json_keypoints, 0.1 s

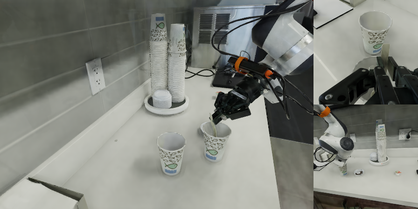R 488 78 150, 27 79 -55, 95 -32 0, 11. Camera 222 535 475, 68 -56 -47, -65 -76 -4
{"arm": {"points": [456.1, -17.3, 215.7, 473.4, 82.6, 149.7, 502.6, 72.9, 149.7]}}

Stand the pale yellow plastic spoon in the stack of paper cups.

{"arm": {"points": [453.2, -10.0, 199.1, 474.5, 90.2, 135.7, 493.7, 84.2, 135.8]}}
